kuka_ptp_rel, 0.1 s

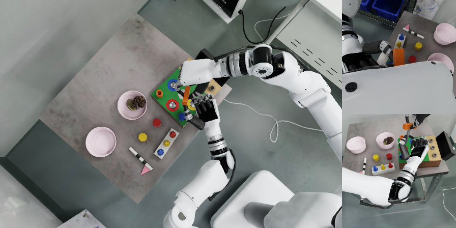R joints -83 -21 36 -78 18 9 68, 541 -16 235, -27 63 -73, 87 48 9, 16, tips -38 130 188, -45 166 207, -50 121 152, -70 125 143, -91 131 136. L joints -94 12 -114 -104 -124 -21 -73, 534 -6 197, 84 34 43, 51 -76 -40, 11, tips 22 105 201, 22 152 212, 33 118 159, 55 122 155, 77 127 151. Camera 441 145 1001, 12 -11 -99, -69 -73 0

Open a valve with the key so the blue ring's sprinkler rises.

R: GRIP(0.0)
L: PTP_REL {A1 0.01, A2 -0.04, A3 0.00, A4 0.06, A5 -0.01, A6 0.00, A7 0.00}
L: GRIP(30.3)
